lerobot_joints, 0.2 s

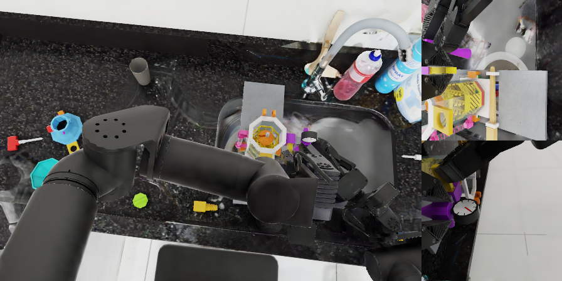R joints 5 -36 29 -73 -34 -41 30, 421 -168 125, 71 70 -1, 70 -71 0, 26. L joints -65 6 -99 -99 -60 9 -88, 382 -124 138, 50 0 -87, 0 100 0, 10. Camera 160 48 884, 31 4 -95, 12 -99 0
{"right_j1.pos": 4.7, "right_j2.pos": -36.3, "right_j3.pos": 28.6, "right_j4.pos": -73.1, "right_j5.pos": -34.0, "right_j6.pos": -40.8, "right_j7.pos": 30.3, "right_grip.pos": 25, "left_j1.pos": -65.4, "left_j2.pos": 6.3, "left_j3.pos": -98.9, "left_j4.pos": -99.3, "left_j5.pos": -60.5, "left_j6.pos": 9.3, "left_j7.pos": -88.3, "left_grip.pos": 9}

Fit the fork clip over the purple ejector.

{"right_j1.pos": 4.7, "right_j2.pos": -36.3, "right_j3.pos": 28.6, "right_j4.pos": -73.1, "right_j5.pos": -34.0, "right_j6.pos": -40.8, "right_j7.pos": 30.3, "right_grip.pos": 11, "left_j1.pos": -65.6, "left_j2.pos": 6.2, "left_j3.pos": -98.7, "left_j4.pos": -98.5, "left_j5.pos": -59.9, "left_j6.pos": 8.8, "left_j7.pos": -87.9, "left_grip.pos": 0}
